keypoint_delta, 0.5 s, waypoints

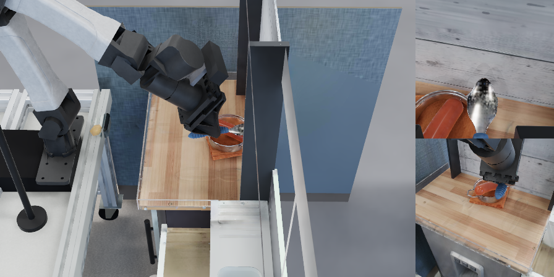R 7 793 796, 75 65 12, 17 -1 -99, 18. Camera 881, 0 72 70, 100 0 0

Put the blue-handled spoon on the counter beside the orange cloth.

R501511630500507457488508493
